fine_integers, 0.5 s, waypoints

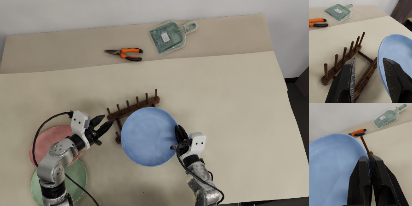R 364 -118 152, 95 26 -17, 18 -91 -38, 5. L 382 104 207, 68 -65 -34, -59 -76 29, 29. Camera 71 -33 1015, 41 -1 -91, -4 -100 0
36401,-11784,15201,-21206,1415,-16900,480,38172,10403,20727,21190,-4884,13088,2897

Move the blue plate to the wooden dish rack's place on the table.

37618,-8251,16529,-20754,665,-17104,0,38653,10193,21224,21032,-4959,13054,2920
